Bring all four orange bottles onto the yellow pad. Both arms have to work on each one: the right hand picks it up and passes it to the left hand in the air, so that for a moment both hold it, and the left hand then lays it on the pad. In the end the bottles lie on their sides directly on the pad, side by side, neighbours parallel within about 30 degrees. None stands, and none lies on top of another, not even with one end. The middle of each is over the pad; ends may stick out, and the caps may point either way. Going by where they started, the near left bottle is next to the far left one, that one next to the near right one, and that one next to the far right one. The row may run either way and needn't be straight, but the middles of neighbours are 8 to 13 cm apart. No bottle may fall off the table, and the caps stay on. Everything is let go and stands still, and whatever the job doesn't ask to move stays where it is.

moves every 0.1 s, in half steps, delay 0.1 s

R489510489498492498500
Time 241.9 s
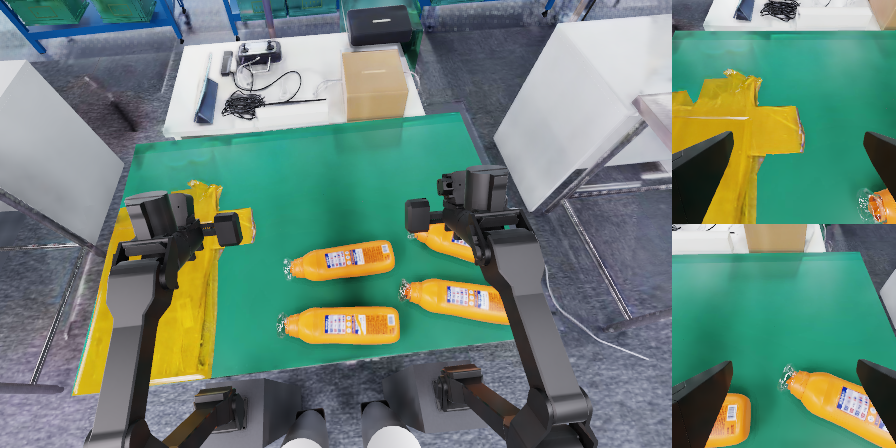C561 R544643341497567574600498506087 L422640333493566575600500509086

R477518479496484496500
R451536457491466489500
R432550440489452485500
R416564425485440483500
R411568418483436483500
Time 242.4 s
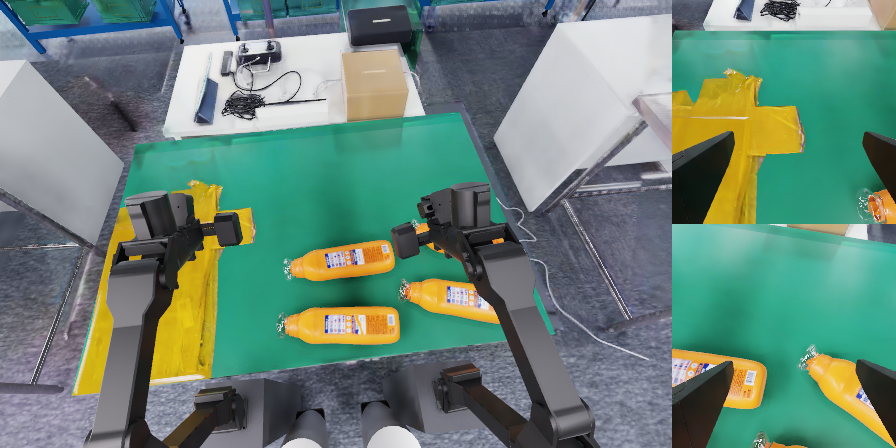C561 R533652331484573567595492531086 L422640333493566575600499509086

R409570416483436483500
R409570416483436481500
R411570416483434481500
R411570416483434481500
R411572416483436483500
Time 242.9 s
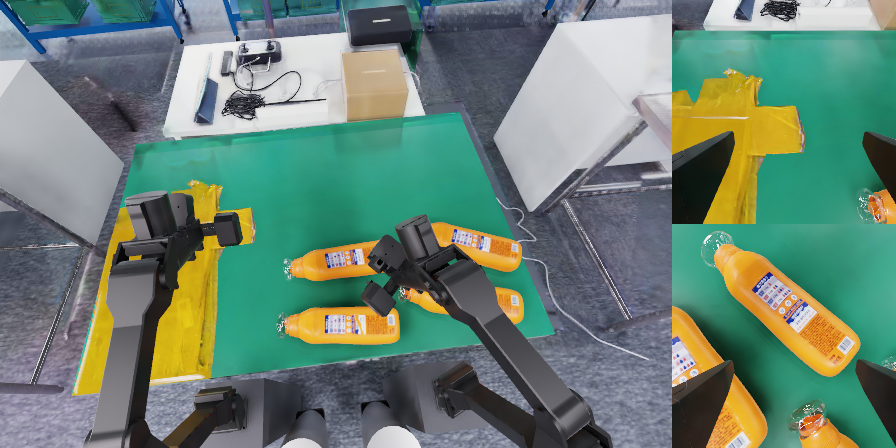C561 R512669308466585540561488578086 L422640333493566575600499509086

R413570416485436483500
R417566421485440483500
R424562427487444483500
R445544449491458489500
R462526466492472494500
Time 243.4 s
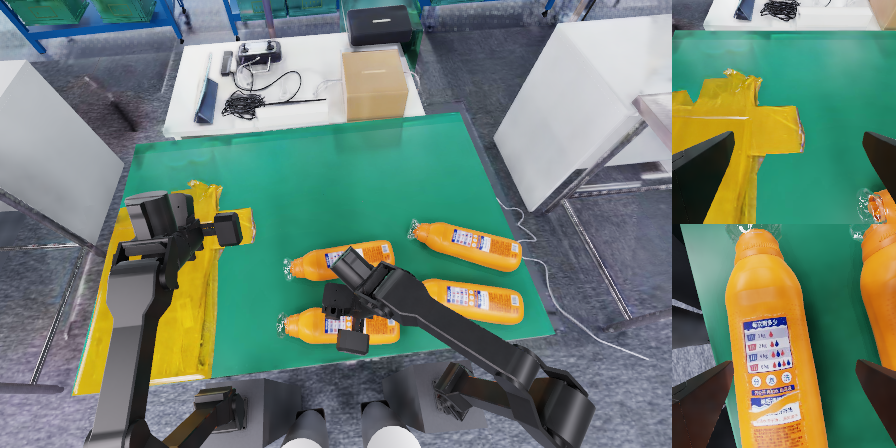C561 R493685288466594509513495599086 L422640333493566575600499509086

R481510487496488498500
R492502496
hold
hold
hold
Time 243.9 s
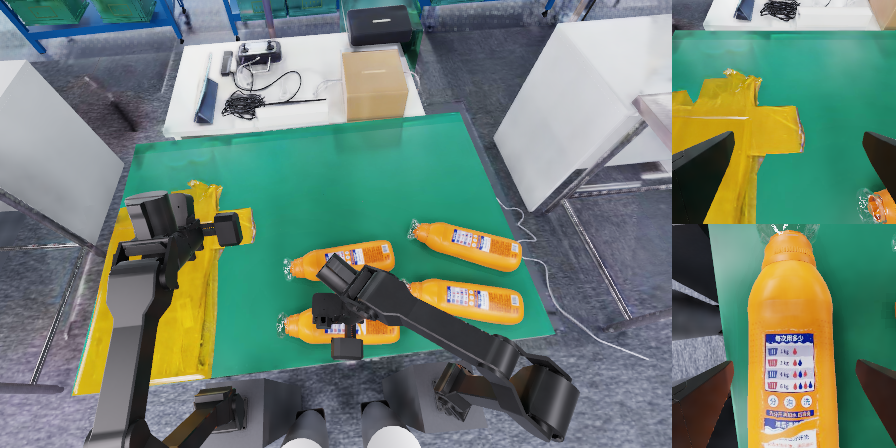C561 R490688285467594504504497600086 L422640333493566575600499509086

R492512502 L504502496498496496492
R484524501 L511506491497490492492
R478544499 L521514481491480481500
R476554499 L530520474488472473500
R480552499 L538522466486462465500
R486542499 L542524463484458463500
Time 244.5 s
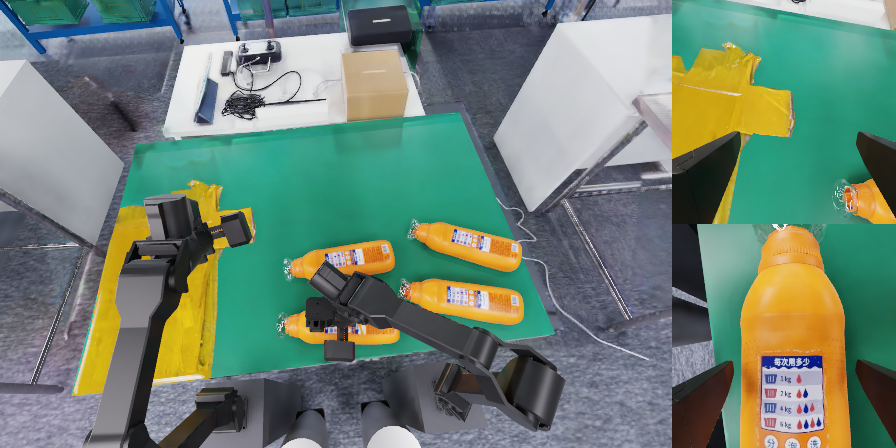C561 R486696285467594504504497600086 L427644329492572569596487525077

R488534499 L545526461482458461500
R488530501 L545526461483458459500
R494520500500500498478 L546528463482458461500
R500508500500500498478 L544528463482456461500
R500502500500500500484 L544528463482456461500
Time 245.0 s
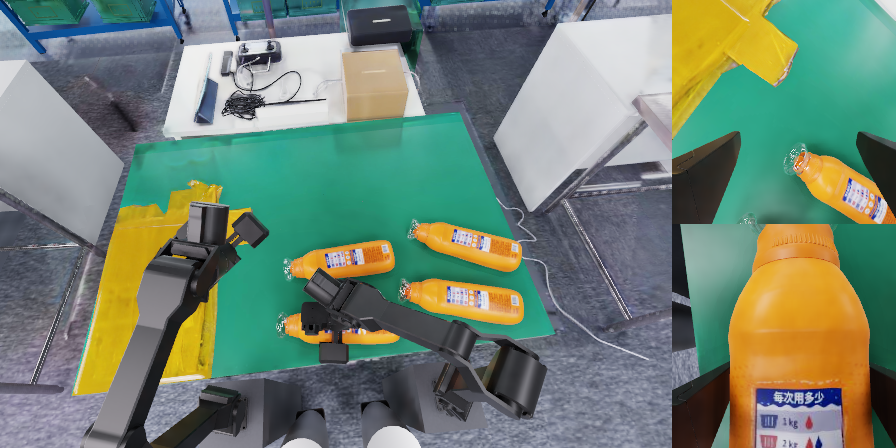C561 R483703285467594504504497600080 L437651320494584555571466561077

R500502502500500500486 L544528463482458461500
R500482502500500500487 L548528463483458459500
R498462504500500500487 L549530461481456459500
R493424514 L547530461480456461500
R490394527 L547528461482458461500
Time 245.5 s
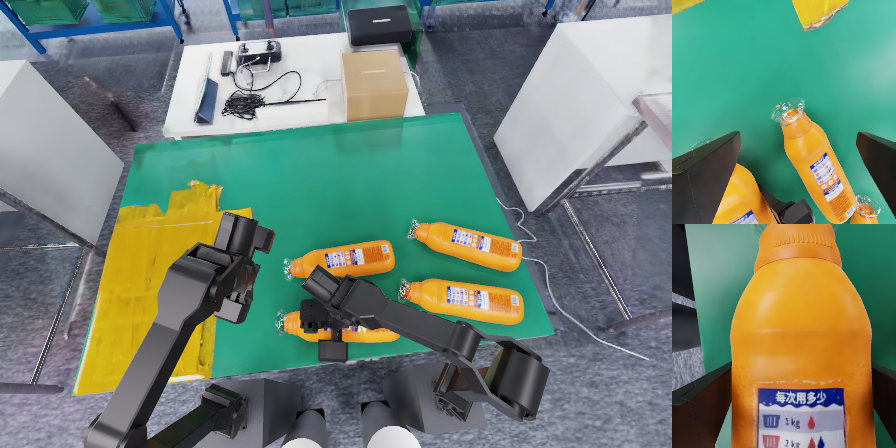C561 R482698285468595504504497600078 L447658310504591541529460587077

R492402562502492500490 L542524467484462465500
R496428590500486500490 L538522468486466467500
R499462582500486500490 L527514478489476477500
R500480560500490502490 L519510485493484484500
R498496526 L508504495498492492500
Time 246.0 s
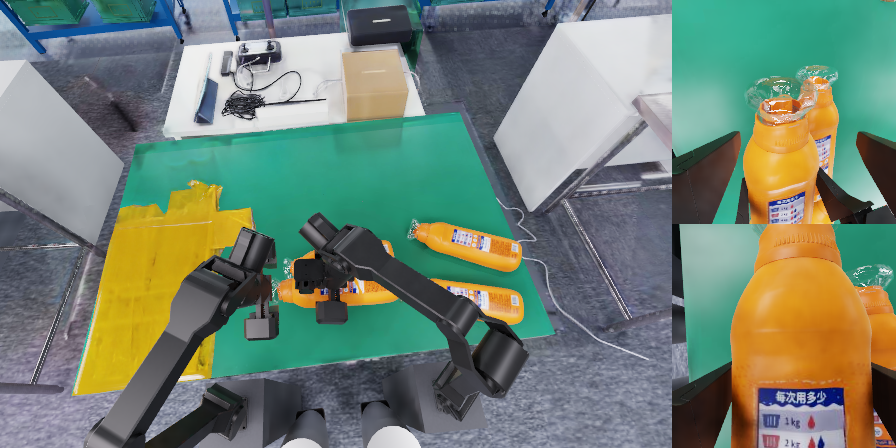C561 R481680302467595501497497600078 L456664302517593534493467594077

R499500510
hold
hold
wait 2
L506516504498502502500
L511534513
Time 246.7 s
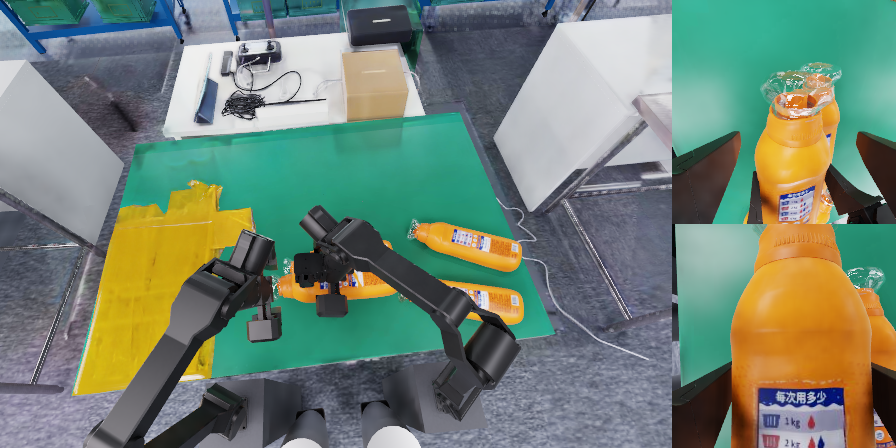C561 R481680304467594500495498600078 L457665301518592534490467594077

L515548517
L517554519500498502500
L513552517
L509542517
L503524510500500500460
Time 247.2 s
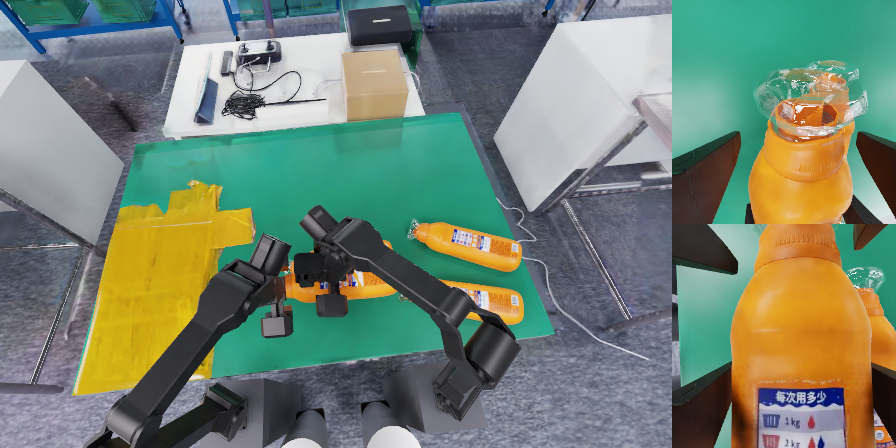C561 R481680304467594500495498600078 L460676305517593533490468594077

L502510502500500500460
L498500500500500500472
L498500500500500500486
L500500500500500500487
L500502500500500500487
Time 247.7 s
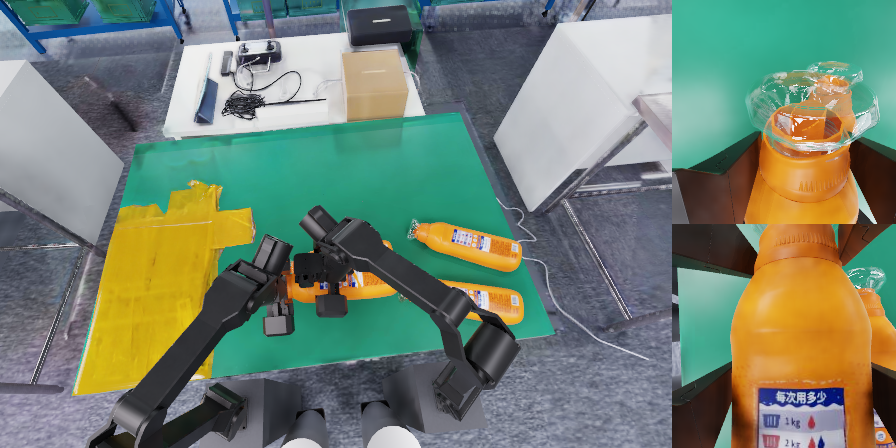C561 R481680304467594500495498600078 L461678306516593534491468594049

L500500500500500500487
R500498500500500500514
R502498500500500500509
R508482502500500500507
R512468501
R522442501
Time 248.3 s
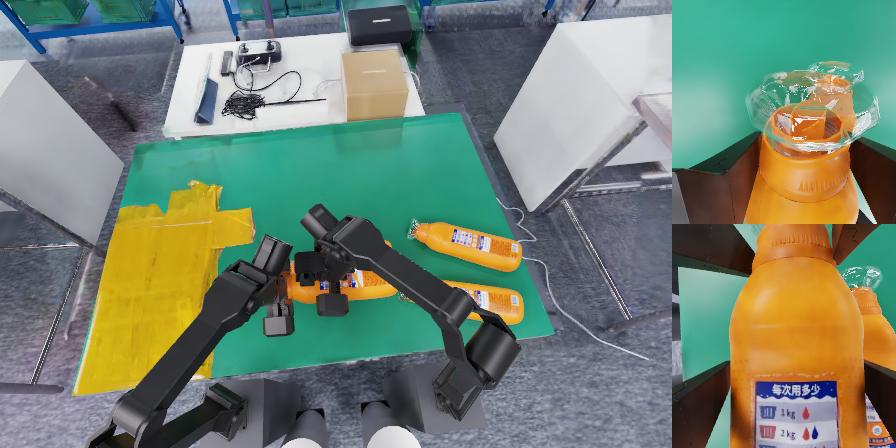C561 R482678304467595500496498600086 L461678306517593533491468594049

R530426504
R525440510 L481500509
R515462515 L465500516
R509482521 L428500532500498502490
R507488522 L399500542500496502490
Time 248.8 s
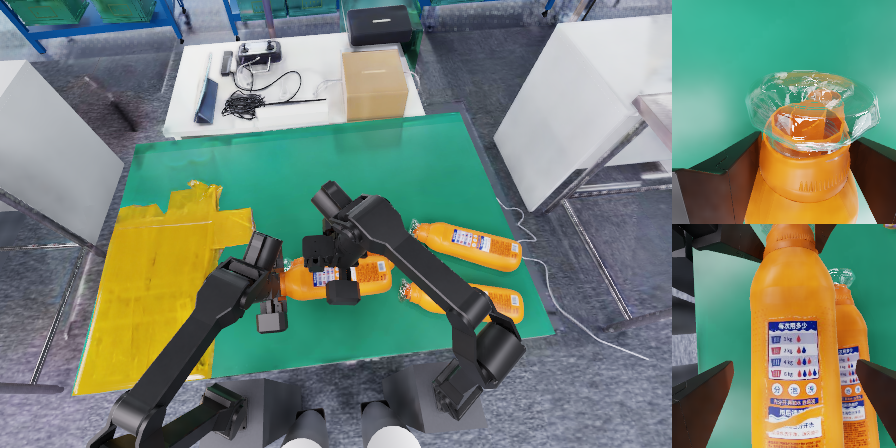C561 R487665307467594501496498600086 L455678308516593533490468594049

R505496524500498500500 L375500548502496502490
R502500526 L369500552502498502490
R502504526 L366502554500498502490
R503506524500498500500 L366500554500496502490
R503514524 L366500554502496502490
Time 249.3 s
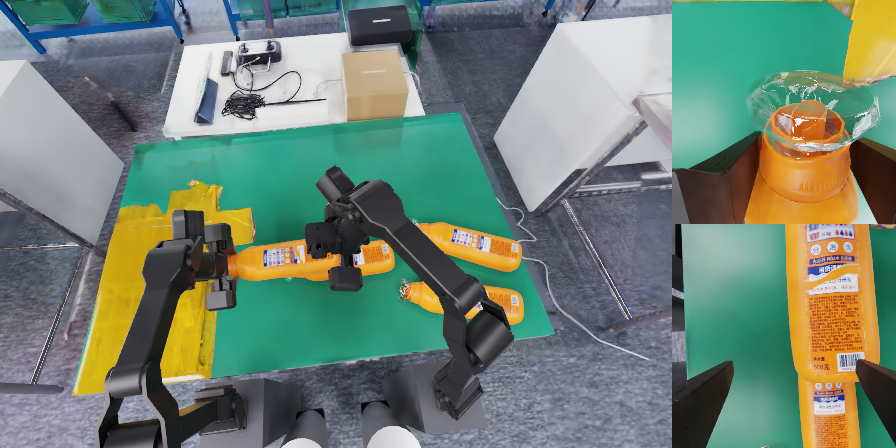C561 R488664313467594500495498600086 L424679320514593534487468594049

R502524526500496500500 L366500554502496502490
R502540526 L364498556
R502552528 L366500554500496502490
R502556528498496500500 L366500554
R502556528 L366500554502498502490
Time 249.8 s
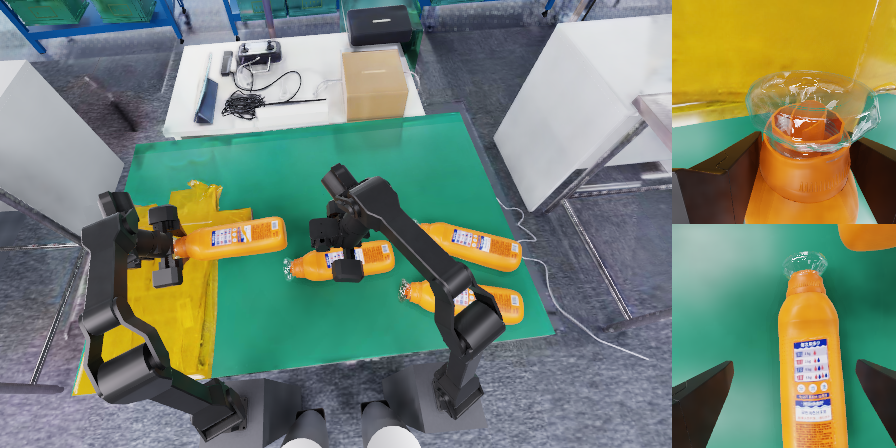C561 R489672319467594500493498600086 L393679332512593535484467593049

R502554526 L368506554502496502490
R504556528500498500500 L369514552502496504490
R503548524 L399544542
R501542520 L430566530
R501522510 L463574518
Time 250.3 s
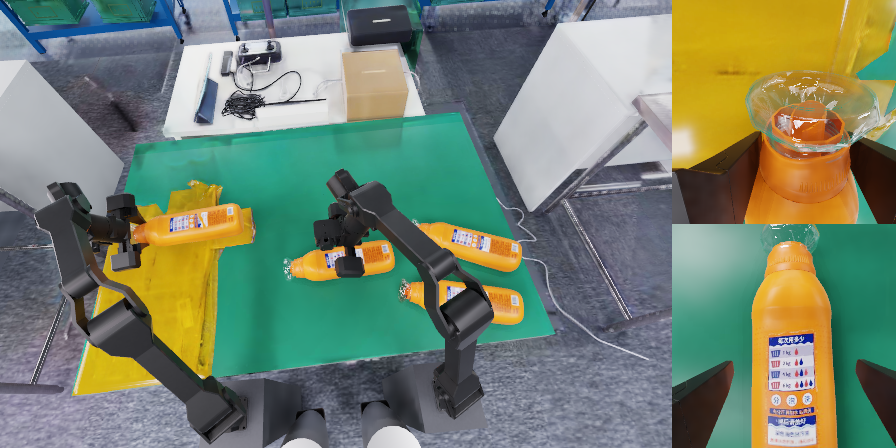C561 R490686326467594499491498600086 L360686345510593536482466592049

R500510502 L479562511
L492544503
L500538502
L502520500
L502506500
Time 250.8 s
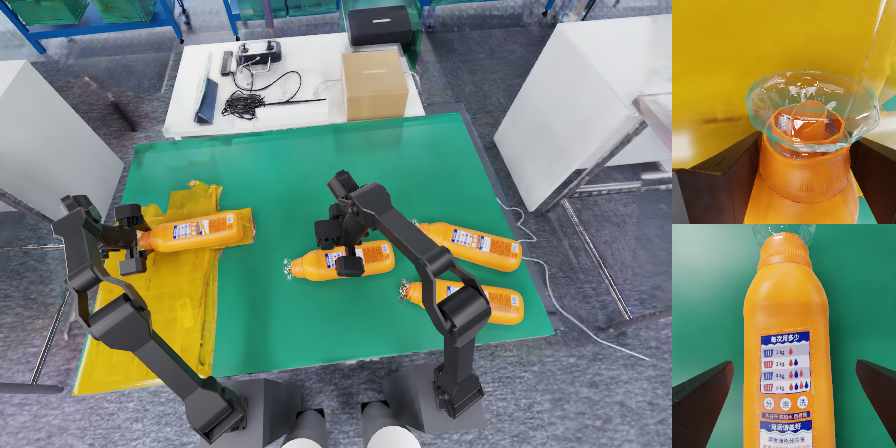C561 R490688327467594499491498600086 L356699346510593536482466592049

L502504500
hold
hold
L502504500
L504504498
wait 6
R494512498 L498500500500500500530
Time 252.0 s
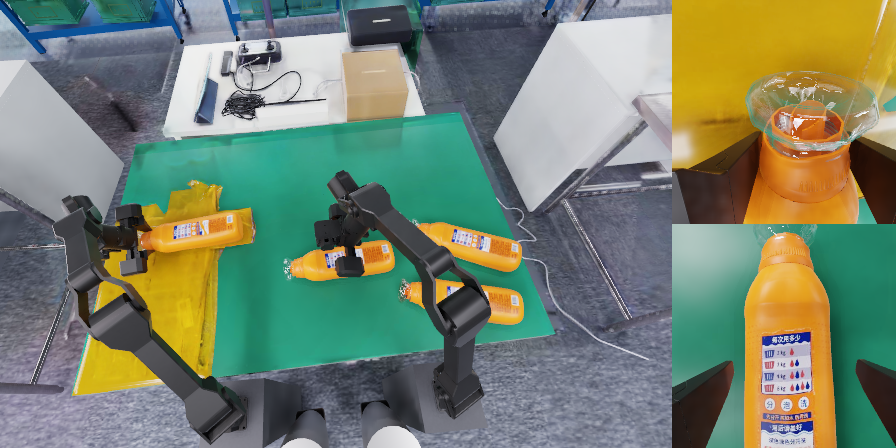C561 R490688327467594498491498600086 L356699346510593536482466592049

R488526493 L500502498500498498530
R480542493 L500500500500500500523
R478552495
R480548495 L496480496
R484540497 L497464490
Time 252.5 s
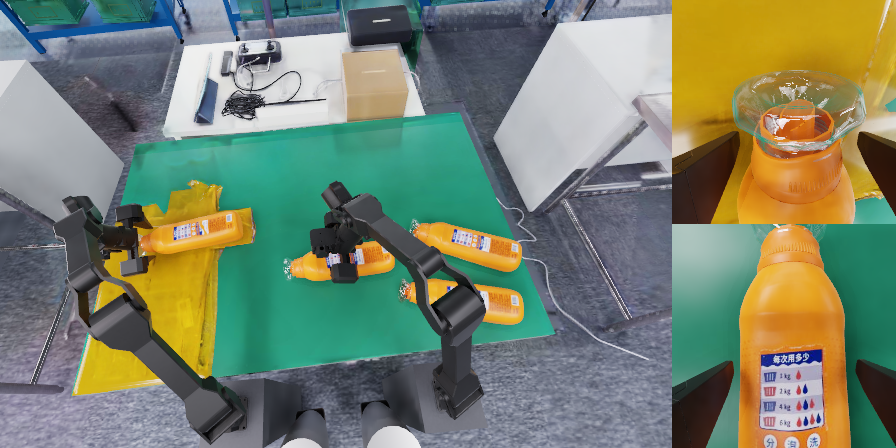C561 R486696326467594498490498599086 L356699346510593535482467593078

R488532499 L499428478
R488532497 L502402470
R492518500500500500478 L535408460
R498508498498500500478 L565428452500502498500
R498500500500498500484 L601458450
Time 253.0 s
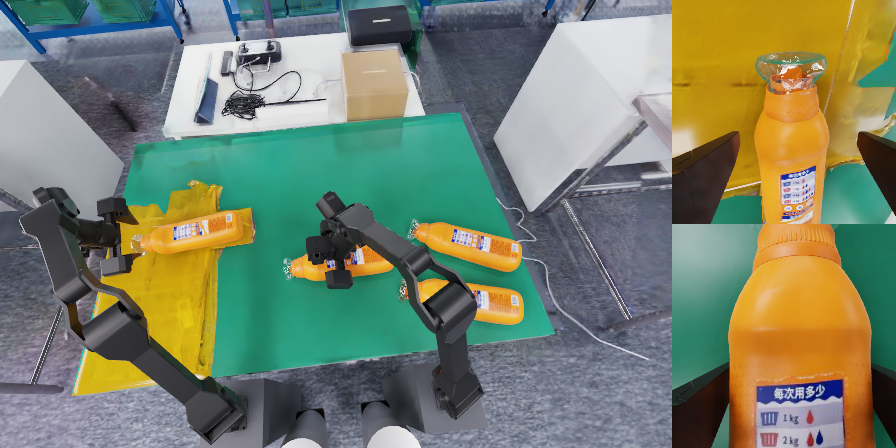C561 R484703325467594498490498599080 L360681339510593536482467593078

R500500502500500500486 L617474449500504498500
R498486500500500500486 L629484448500504496500
R498474500500500500487 L627484448
R492442494 L627482448500502498500
R491418487 L627482448500504498500
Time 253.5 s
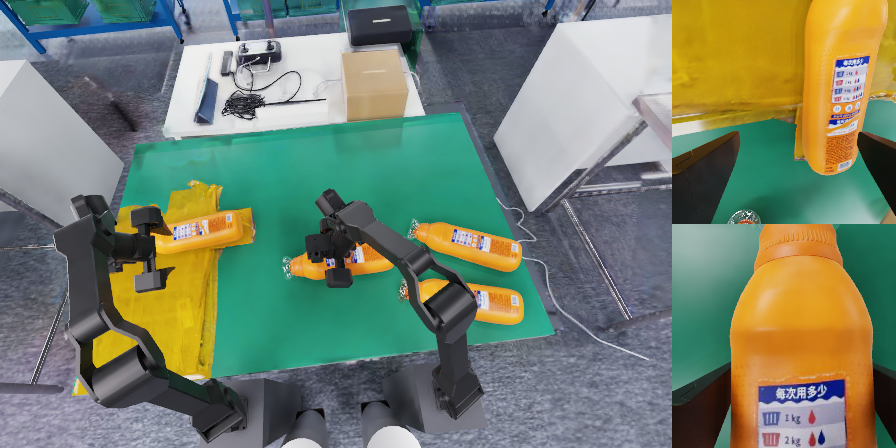C561 R483700325467594498490499599078 L390674327514593535485467593078

R490412463502504500490 L627484448498504496500
R490418435 L628484446498504496500
R493444417500506500490 L627482448
R497468414500506500490 L627482448500504498500
R498488434500506500490 L627482448
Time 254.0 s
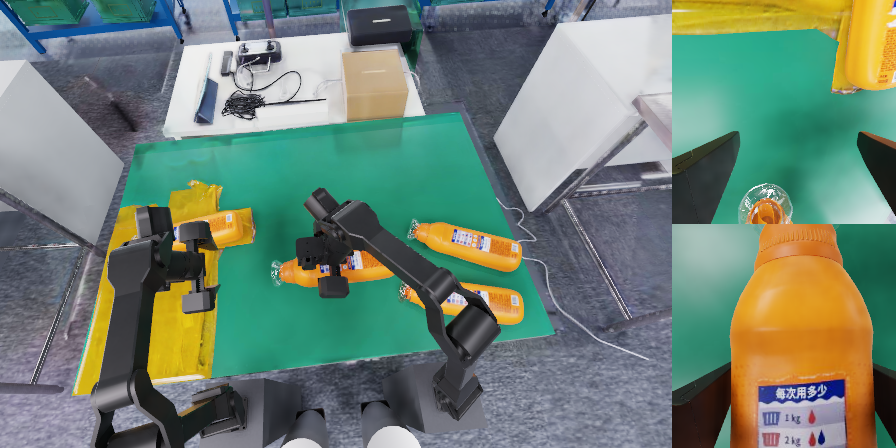C561 R481682312467594499492498600078 L423669314516593534488468594078

R499490456 L628484446500504496500
R499496480 L619484449
R500498492 L611486453498502496500
L580490467
L551490479
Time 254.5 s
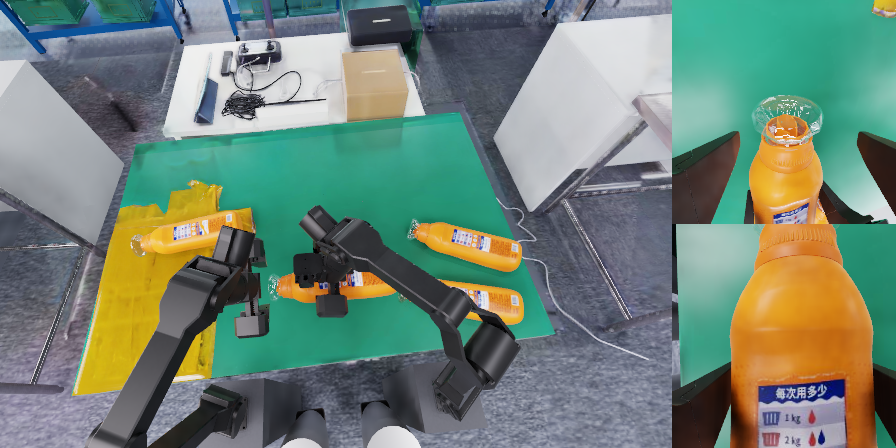C561 R481680304467594500494498600078 L452665302518593533490468594078

L521494491
L508496498
hold
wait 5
L505516508
L511532515502502502500
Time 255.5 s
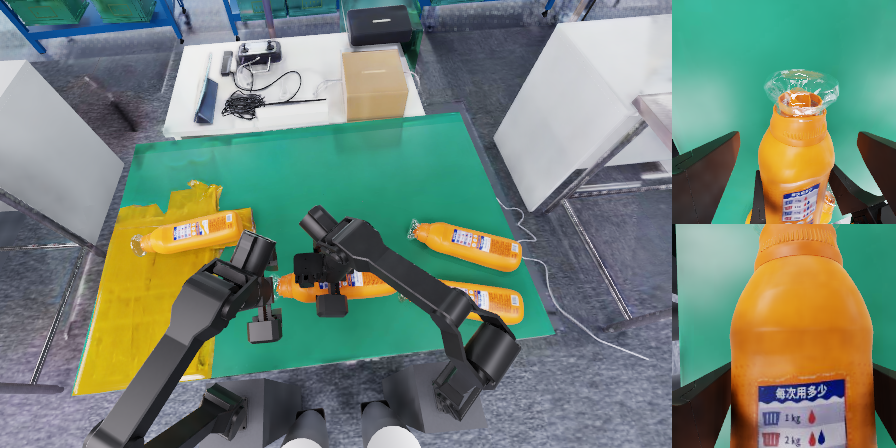C561 R481680304467594501494497600078 L457665301518593533490468594078

L513548519
L513552521500500504500
L511548519
L507542514
L504526506498500500460
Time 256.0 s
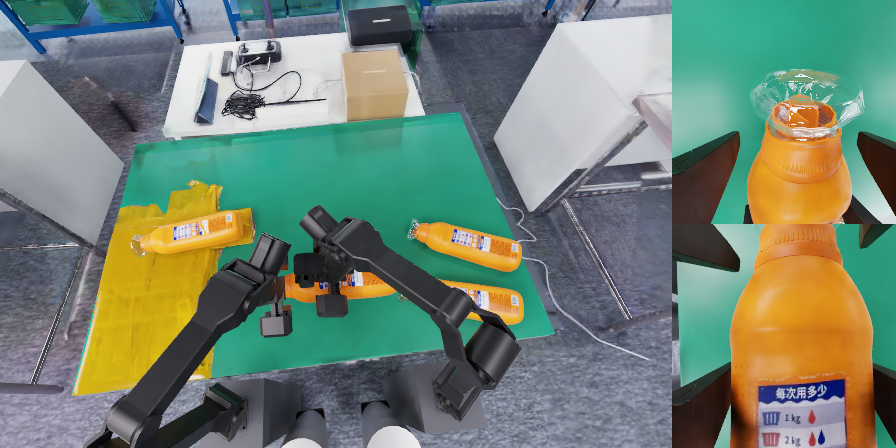C561 R481680304467594501494497600078 L460676305516593534491467594078

L500508502500500500460
L500500500500500500472
L498502500500500500486
L500498500500500498487
L500500500500500500487
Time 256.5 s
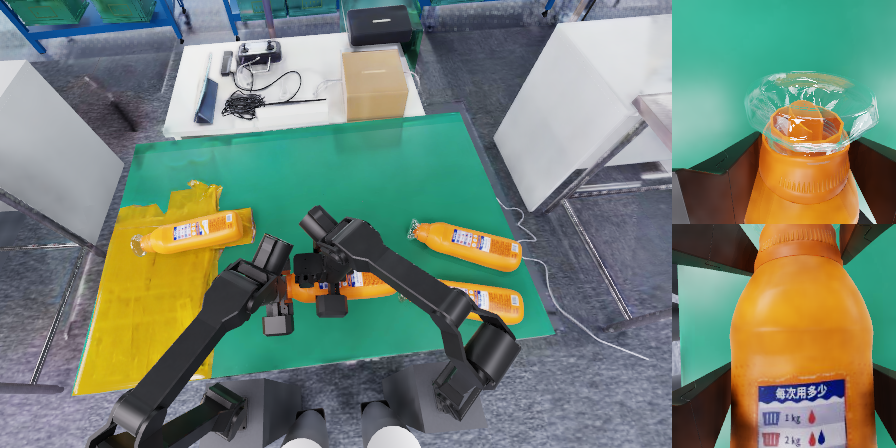C561 R481680304467594500495498600078 L460678306516593534491467594049

hold
hold
R500500500500502500514
R500500500500500500509
R506482500500500500507
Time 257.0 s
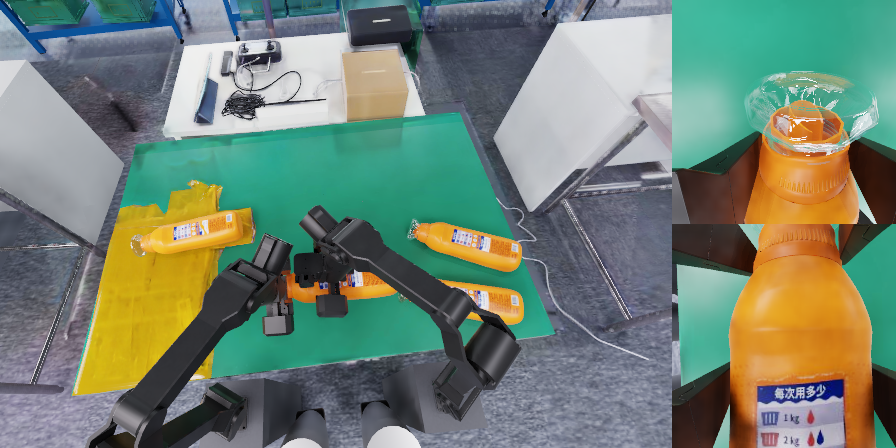C561 R481680304467594501495498600083 L461678306516593533492468594049

R512464501
R530436502
R542418503
R574438501500504500500 L482500503
R598468498500508500500 L464500506
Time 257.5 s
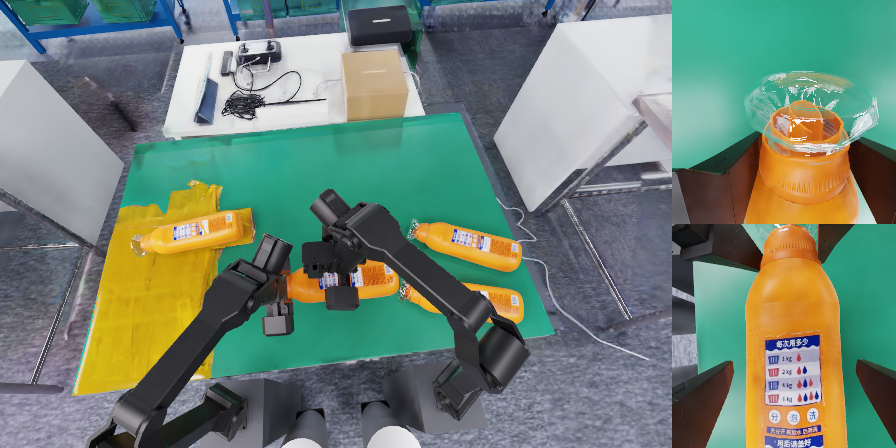C561 R488667304467594501496497600086 L460678306516593534491468594049

R622494498498512500500 L427500512500498502490
R634502496500512500500 L399500516
R641518495500512500500 L375500520500498502490
R639532495500514500500 L367502520500500502490
R633548494498512500500 L365502520500498502490
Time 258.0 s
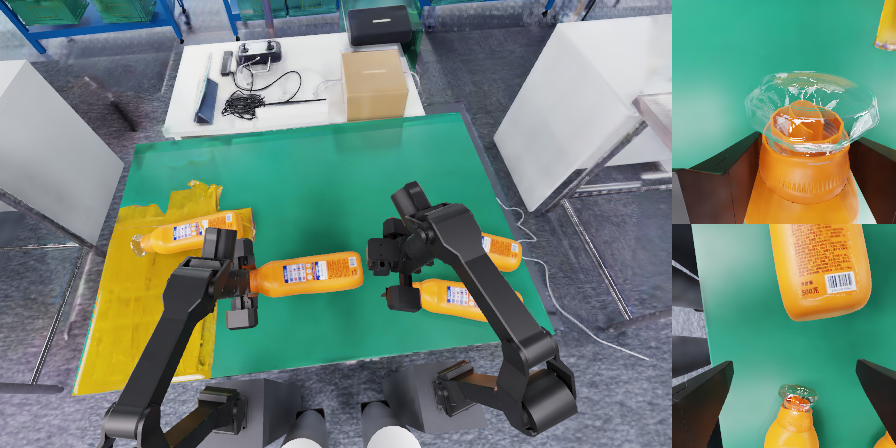C561 R520666304467594504506498600086 L437678310515593533489468594049

R628558496500512500500 L364500522502498502490
R625564496500512500500 L364500524
R625564496500512500500 L364500524502498502490
R619560495500510500500 L364500522
R610558497500510500500 L362500522500498502490
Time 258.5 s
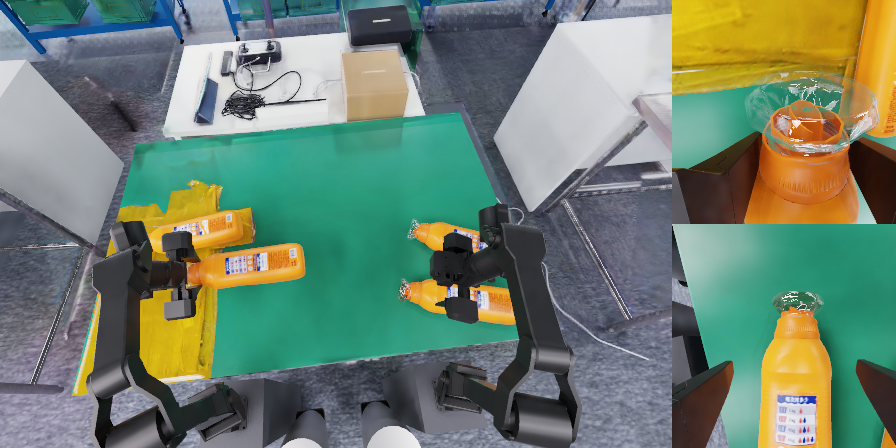C561 R549679303467594507517498599086 L406678314514593534488467594049

R580542497500508500500 L362500522500496502490
R554528499 L364500524
R524514499 L368512524502498502490
R506506500 L372524522502498502490
L409554516
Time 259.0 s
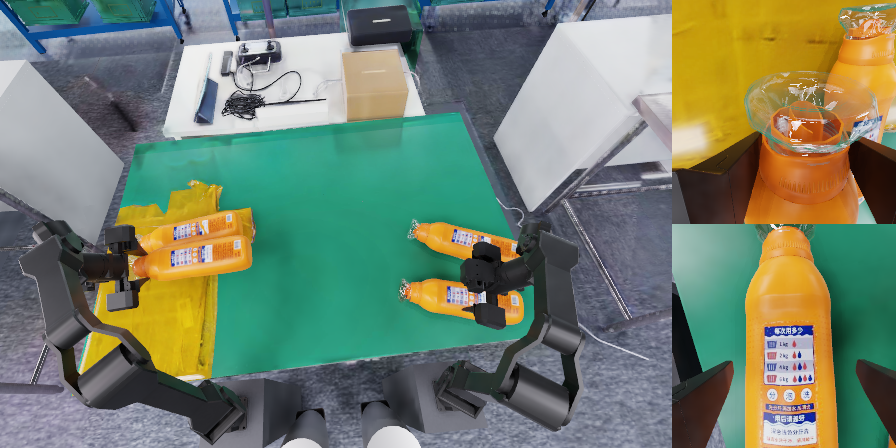C561 R567688302467594509521498598086 L368680320511593535486466593049

L439574510
L470574506
L484558503
L496544502
L500536500
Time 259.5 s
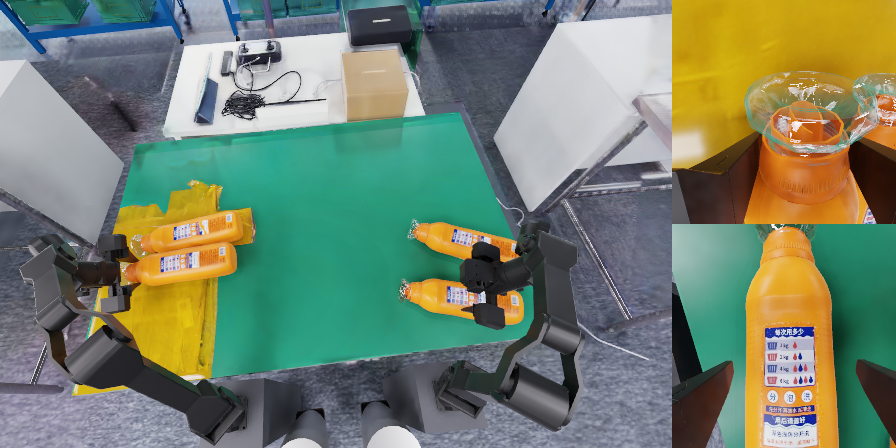C561 R567688302467594509521498598086 L357696321511593535485466593049

L502518502
L502506500
hold
hold
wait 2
R490510501 L502502500500500500530
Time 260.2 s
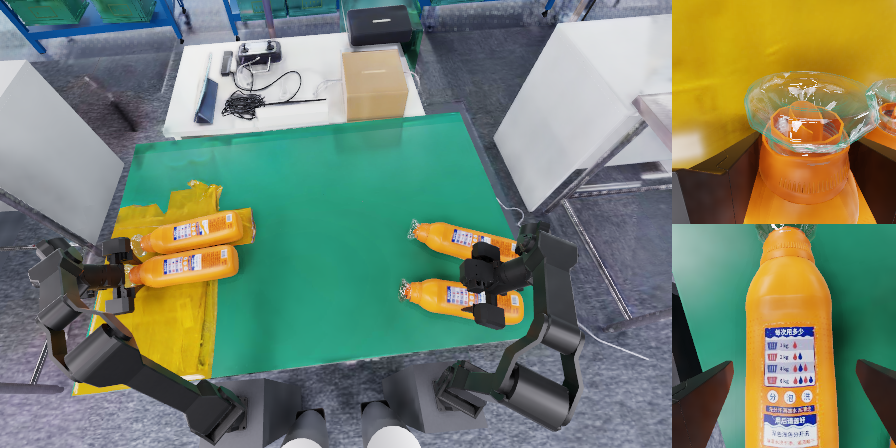C561 R567688302467594509521498598086 L357699321511593536485466593049

R484522503 L500500500500500500530
R478538503 L502498500500500500523
R476546505
R478544505 L500486496
R484538505 L498472494
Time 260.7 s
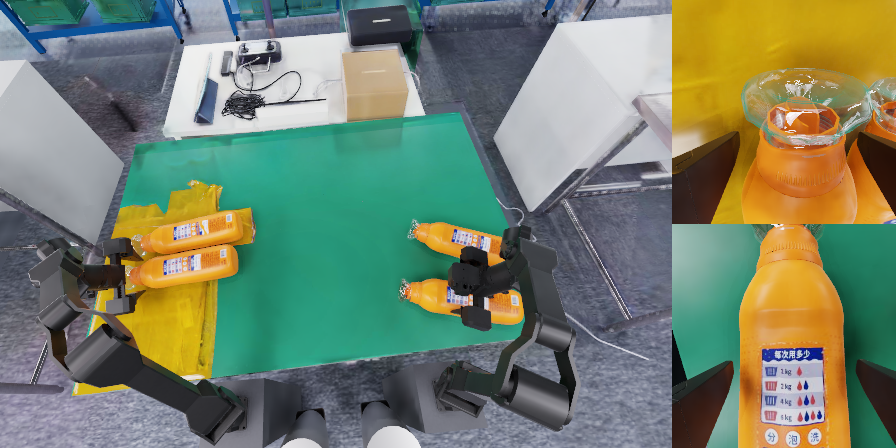C561 R562696303467594509521498598086 L357699321512593536485466593078

R488534503 L497442484
R490530501 L495420478
R494518502500500500478 L516416475
R498506502500500500478 L540422472
R500502500500500500484 L576446475500502498500
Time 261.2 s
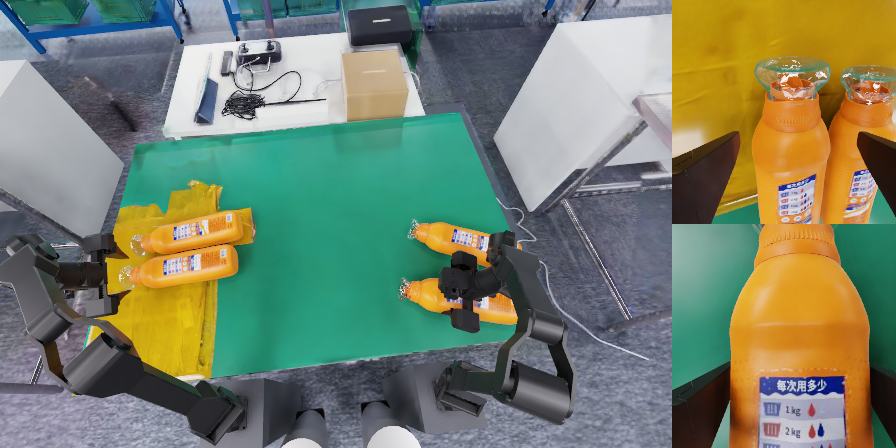C561 R559703303467594508521499598080 L358683316511593536485466593078

R500500502500500500486 L604466478
R494482502500498500486 L617482481498504496500
R490464503502500500486 L617482481
R474426502 L620482479500502498500
R458400503 L622484479500502498500
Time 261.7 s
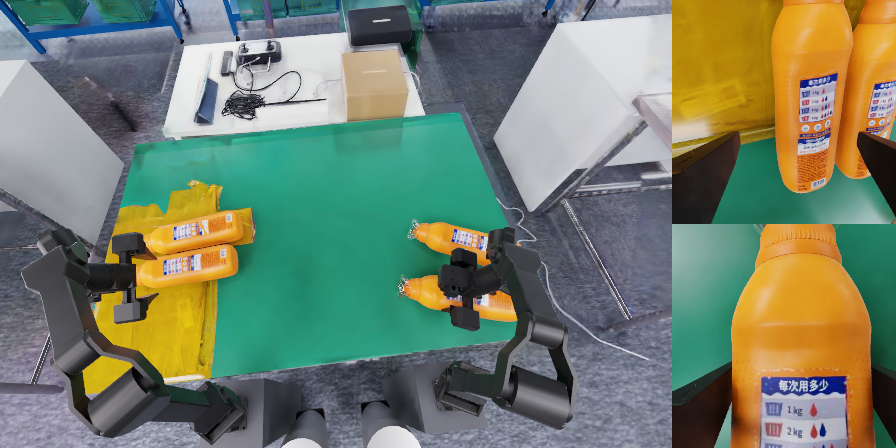C561 R558698303468594509521498598078 L384675312514593535487467593078

R420408503500494500490 L619484481500502498500
R392434501500490500490 L621484481498502496500
R368464502500486500490 L622484479
R360484501500486500490 L620484479498502498500
R356494499500484500490 L620484479500502498500
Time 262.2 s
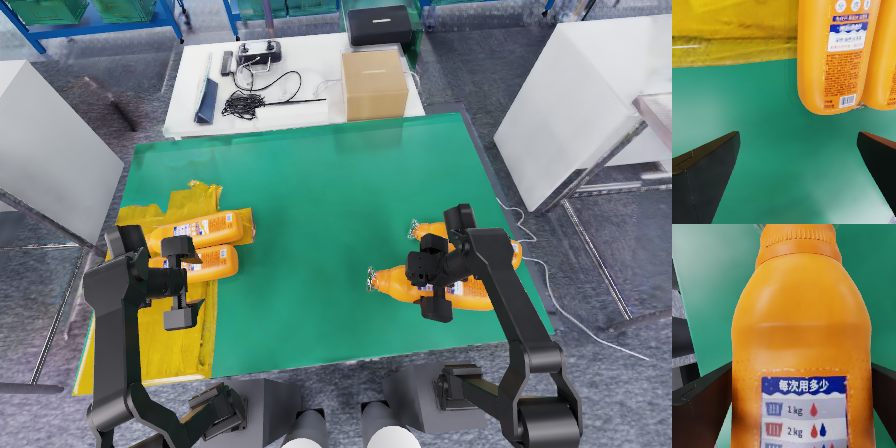C561 R533682303467594506514499599078 L415670307516593534488468594078

R358492501502486500490 L620484479500502496500
R358490501502486500490 L620484479
R356492501500486500490 L619482481500502498500
R366494502500488500490 L607486481
R374494502500488500490 L595486484500502498500
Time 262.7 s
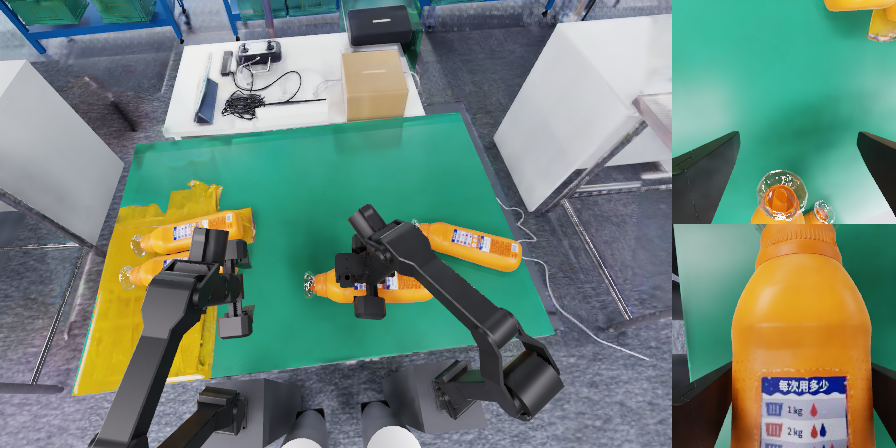C561 R498681303467595502501498600078 L445666302517593533489468594078

R408494502502492502490 L569490490
R438496500500494500490 L547492493
R474496502 L520498497
R490496503 L506498500
hold
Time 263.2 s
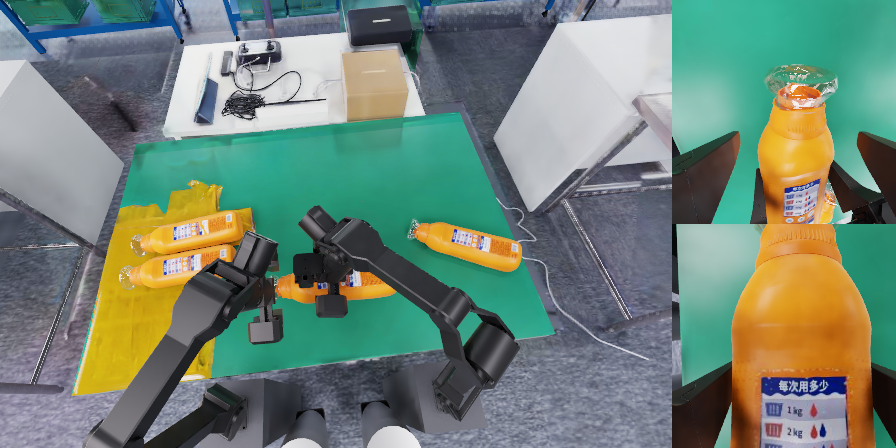C561 R481680303468595500495498600078 L458664300517593533490468594078

hold
hold
hold
L506518506
L507536514
L509554519498502502500
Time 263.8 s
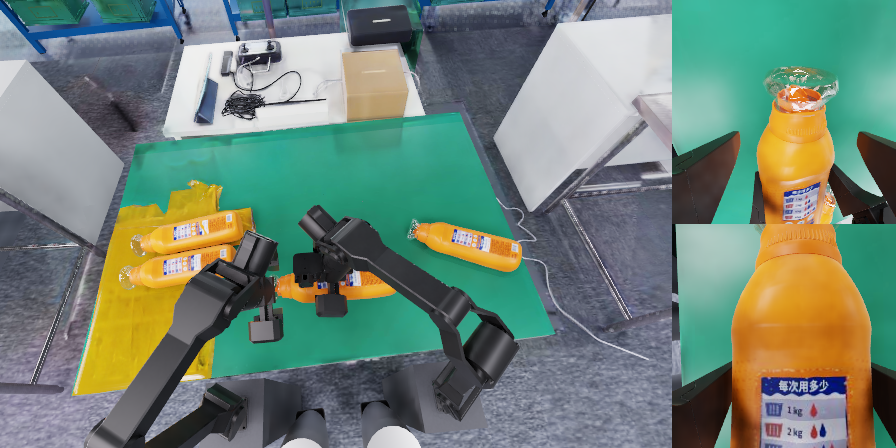C561 R481680304468595500495498600078 L458666301517593534490468594078

L509556523
L509550521
L509542517
L505524508500502500460
L502510504500502500460
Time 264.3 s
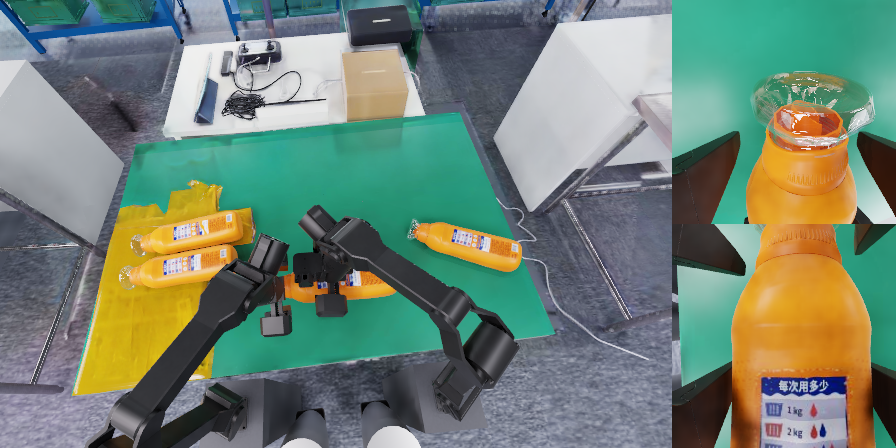C561 R481680304468595500495498600078 L460678305517593533491468594078

L500500502500500500472
L500502500500500500486
L500500498500500500487
L500500498500500500487
hold
R500500500502500502514
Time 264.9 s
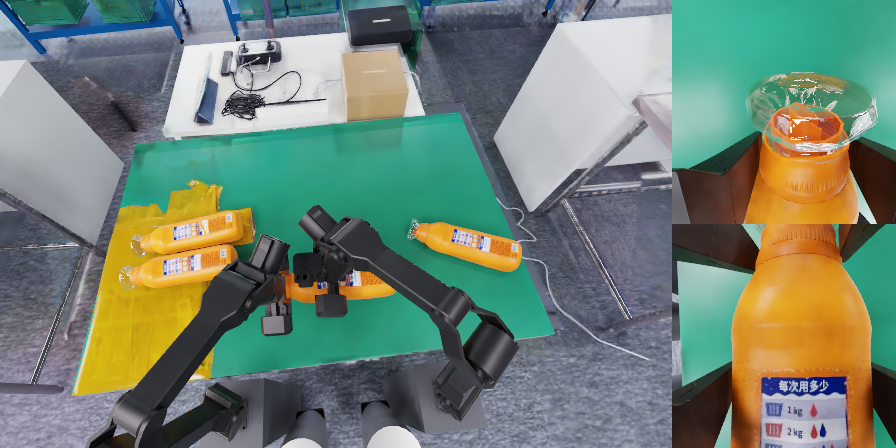C561 R481680304468595500495498600078 L460679306517593533492468594049

R502500500500500500509
R508482500500500500507
R514464501
R530440504
R542420507
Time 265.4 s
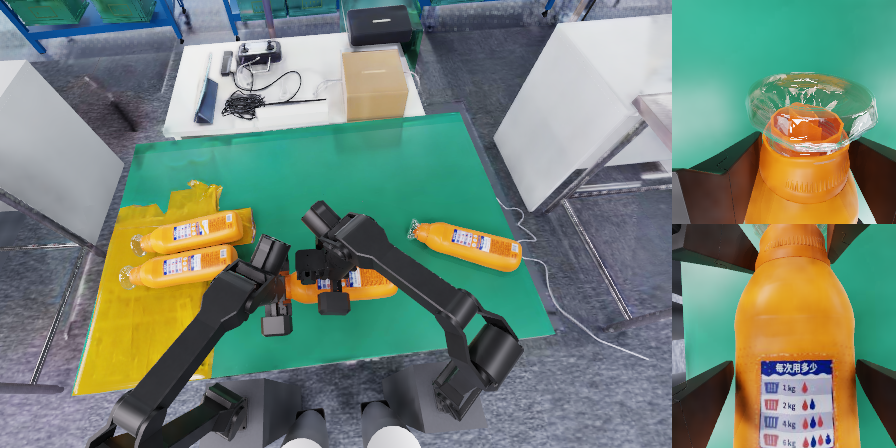C561 R483675304467595501496497600086 L460679306517593533492468594049

R571436520500506500500 L482502499
R592468534500510500500 L464500498
R615496547498516500500 L428500496
R625502550498516500500 L402498494500498502490
R631514554500516500500 L378500490
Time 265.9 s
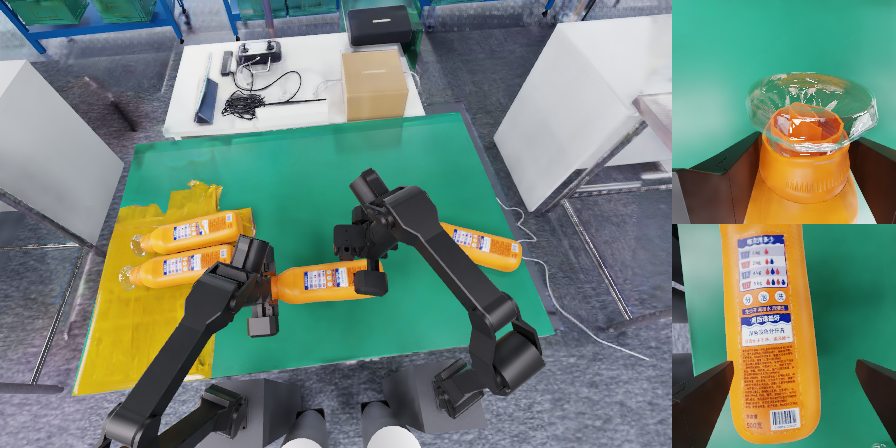C561 R504664312467594503504498600086 L450679305517593533491468594049

R629524552500516500500 L368500488502498504490
R625536554500518500500 L363502487
R625542552498518500500 L364500490502500504490
R623548550498516500500 L364500490
R625548552498518500500 L364498492502500504490
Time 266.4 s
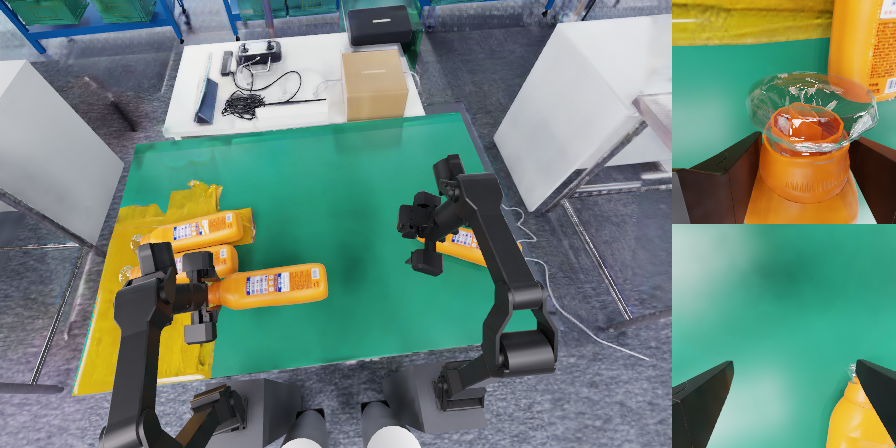C561 R536672326468594508519498598086 L417679302515593533489468594049

R623548552500516502500 L362498491
R621548552500516502500 L364498492502498504490
R615548549500516500500 L364500490
R607544547500514500500 L362500489502500504490
R578532533500510500500 L368512490502500504490
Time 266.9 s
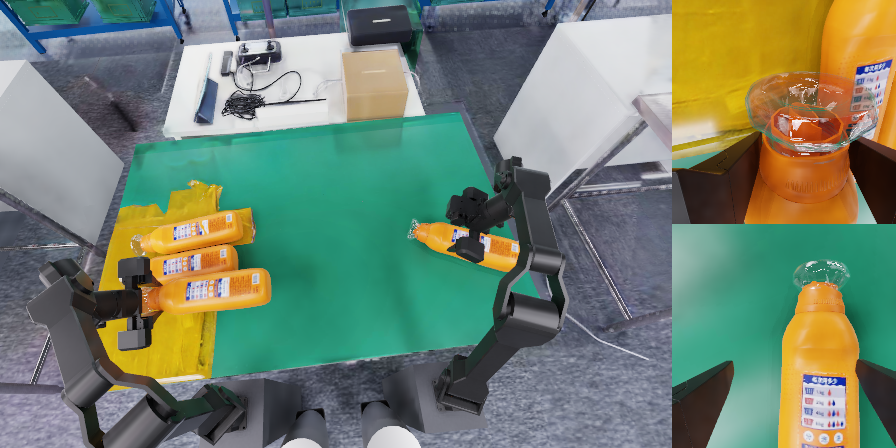C561 R566684338468594512533499594086 L383679299514593534489467594049

R553520521500506500500 L374526490
R521508509 L408554492
R508504502 L440576496
L472572498
L484556499
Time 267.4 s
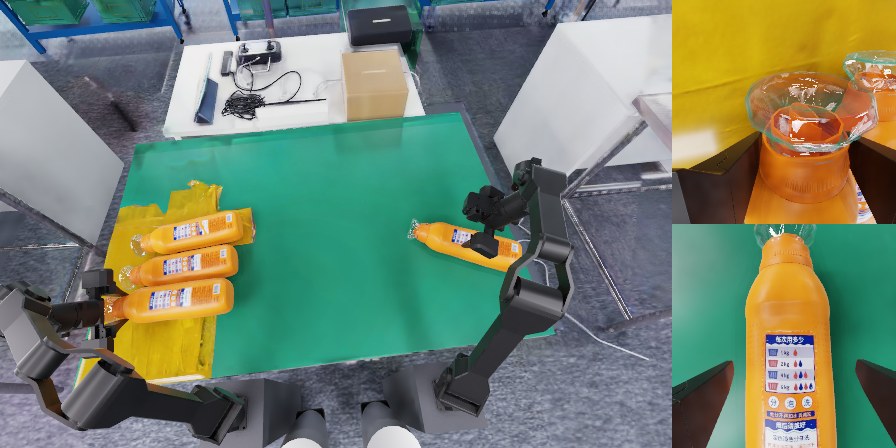C561 R575687342469594514537499593086 L360691297513593535489466593049

L492538500
L496532502
L500518500
L502506500
hold
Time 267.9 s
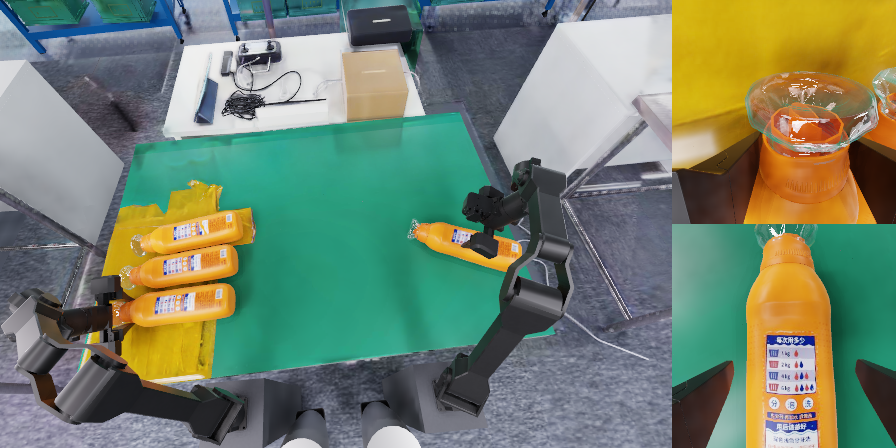C561 R575688342469594513537499593086 L358699297513593535489466593049

hold
hold
R494512502 L500500500500500500530
R486526503 L500500500500500500530
R480542503 L500500500500500500523
R478554503
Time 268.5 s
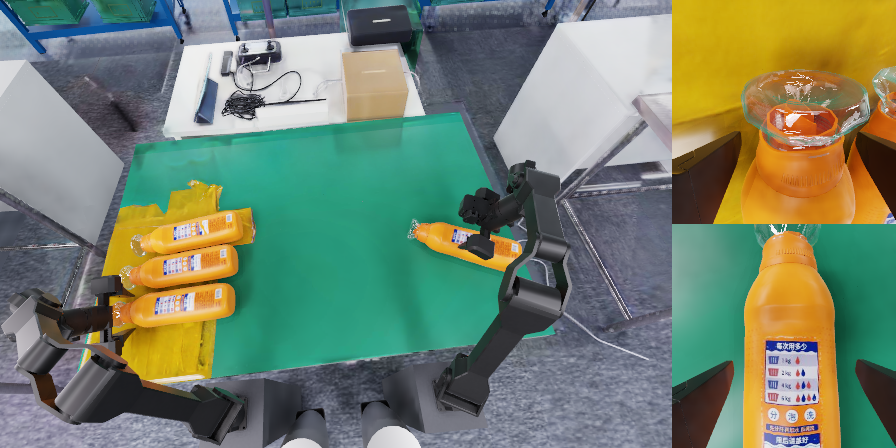C561 R573691342469594513536499593086 L358699297513593535489466593078

R480548505 L498490496
R484540505 L496478494
R488532505 L495452486
R488530503 L495434482
R494518502500500500478 L509424479
